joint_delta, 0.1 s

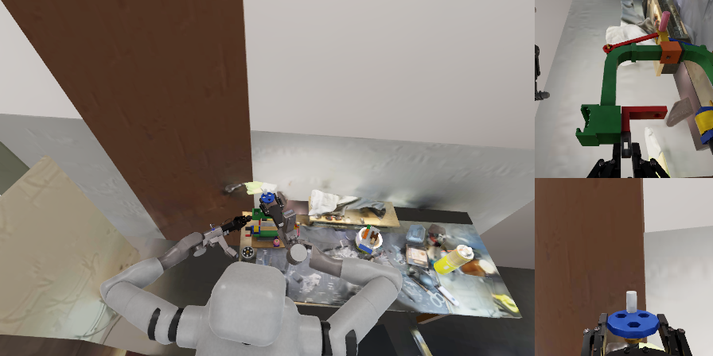R joints 74 50 -97 -122 61 -18 -47, 494 -13 366, 83 51 21, 53 -85 -4, 58. L joints -40 60 68 -101 33 -14 17, 481 75 210, 57 -82 -2, -1 2 -100, 12. Camera -102 -39 1193, 65 4 -76, 8 -100 2

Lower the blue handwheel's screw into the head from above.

R523449469503469471471485 L500500500500500500500488
